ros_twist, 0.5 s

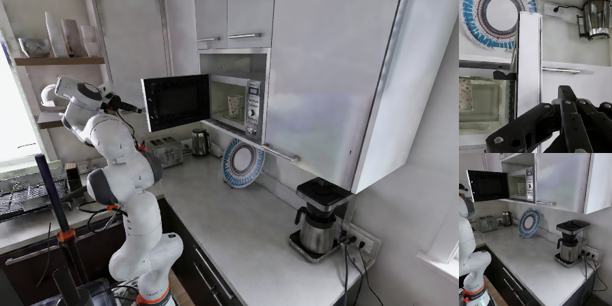R 193 502 635, 87 21 -45, -24 97 -2, 0. Camera -135 -655 897, 56 72 -40, 79 -62 0

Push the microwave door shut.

twist: {linear: {x: 0.037, y: -0.106, z: 0.001}, angular: {x: 0.00, y: 0.00, z: -0.02}}
gripper: {position: 0.000}
